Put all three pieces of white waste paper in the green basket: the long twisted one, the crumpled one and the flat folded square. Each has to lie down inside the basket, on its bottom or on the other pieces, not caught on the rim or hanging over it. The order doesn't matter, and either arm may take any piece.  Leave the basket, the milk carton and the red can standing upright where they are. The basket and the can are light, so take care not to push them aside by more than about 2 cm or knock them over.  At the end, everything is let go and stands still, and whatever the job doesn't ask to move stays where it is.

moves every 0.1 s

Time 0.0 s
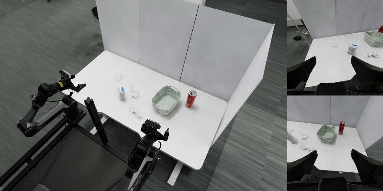C553 R519730371541548578590493457100 L393723450553546571577508437100

L509500506498502503500
L518501513496504506500
L528503521493506508500
L535503525493508508500
L538503527493508508500
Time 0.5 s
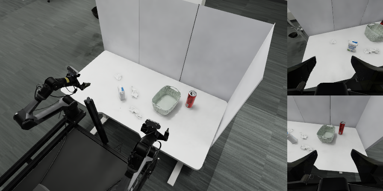C553 R519730371541548578590493457100 L400727456551558563572511432100

L528499519496506505500
L527500521496505504500
L529504524495505504500
L533508528494505505500
L525504523496504502500
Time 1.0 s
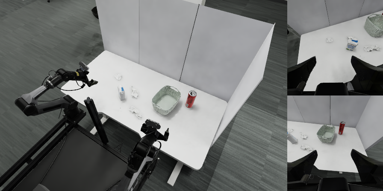C553 R519730371541548578590493457100 L411732465549569553566511425100

L524506525496502502500
L524508528495501503500
L527511534494500504500
L521507526496500502500
L519508528496500502500
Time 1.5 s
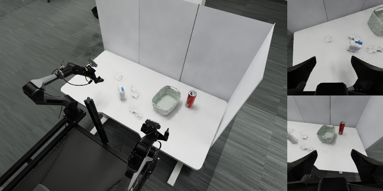C553 R519730371541548578590493457100 L418737474544577545564508423100

L519512531494499502500
L521514537493498503500
L516510529495498502500
L515514529495498502500
L515515532496498502500
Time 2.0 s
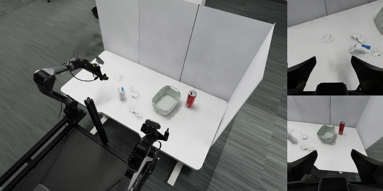C553 R519730371541548578590493457100 L424745485538585537564504424100

L518520536495498502500
L514514529496499501500
L514515528497499501500
L515518530497499501500
L517523535496499501500
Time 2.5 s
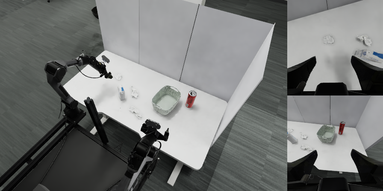C553 R519730371541548578590493457100 L429754496534589530565501424100

L514517528
L515516528499500500500
L517518530499500500500
L518521533499500500500
L514517527
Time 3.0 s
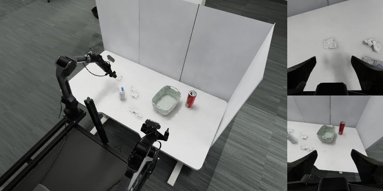C553 R519730371541548578590493457100 L435763506532591526564499423100

L513514524500500499500
L513511522
L513510521501501499500
L512508518
L510506516
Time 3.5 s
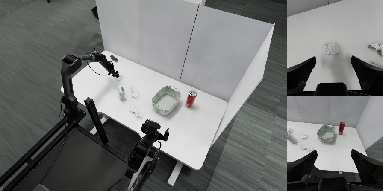C553 R519730371541548578590493457100 L438769512532592524563499422100

L508504514
L508503513
L508503512
L507503512502500499500
L507503511
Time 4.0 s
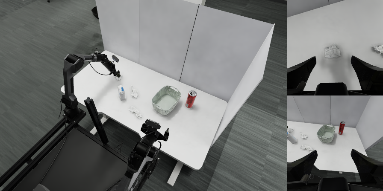C553 R519730371541548578590493457100 L440771515532592524563499422100

L506502509
L505500508
L504499506
L504498506
L503498505
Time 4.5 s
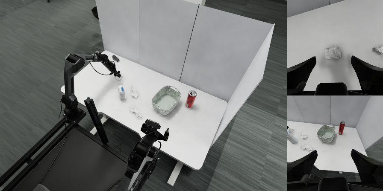C553 R519730371541548578590493457100 L441772516532592525563499422100

L503498505
L503498504
L502499503
L501499502
hold
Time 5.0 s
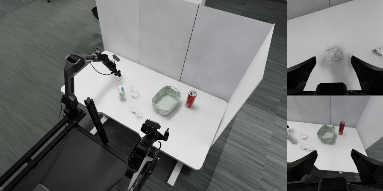C553 R519730371541548578590493457100 L442771517532591526563500422100

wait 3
L500514500499501500500
L500526501
L501533502500502500500
L500535502
L500530501
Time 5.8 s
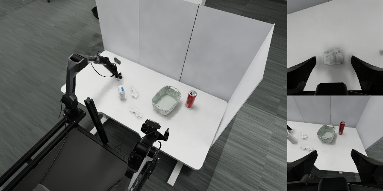C553 R519730371541548578590493457100 L443781519534591526561500421100

L500524500
L499517499
L499513498
L498509497499500501460
L498506496499500501460
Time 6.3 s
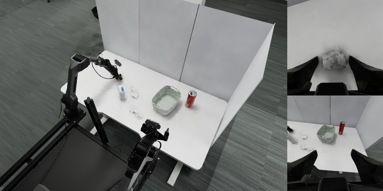C553 R519730371541548578590493457100 L443786520534591526562500421077

L497504496499500501460
L497504497499500501460
L497504496499500501460
L497504496498500501461
L497504496499500501472
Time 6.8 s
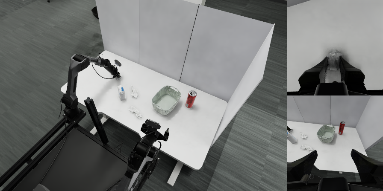C553 R519730371541548578590493457100 L443786520534590526562500421029

L497503496499500501472
L498503496499501501472
L495484494
L492464492
L490445490
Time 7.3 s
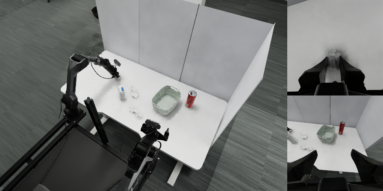C553 R519730371541548578590493457100 L442782517533591524561499421029

L490431493
L493449497
L497469501
L500484504
L501489504
